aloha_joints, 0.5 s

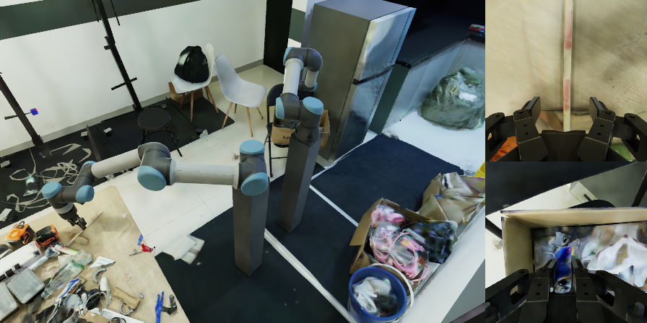R joints -238 -18 72 -153 -90 -1, 527 -835 -28, 10 -14 -99, -83 -55 0, 13. L joints -134 -8 28 -111 -90 115, 514 987 51, 0 0 -100, -93 -37 0, 60. Camera -627 962 1265, 50 -51 -70, -72 -69 0
[-2.333, -0.133, 0.491, -1.931, -1.569, 2.006, 0.71, -4.151, -0.323, 1.256, -2.679, -1.567, -0.021, 0.15]

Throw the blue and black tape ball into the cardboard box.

[-2.338, -0.126, 0.521, -1.966, -1.571, 2.011, 0.36, -4.150, -0.210, 1.184, -2.720, -1.567, -0.021, 0.00]
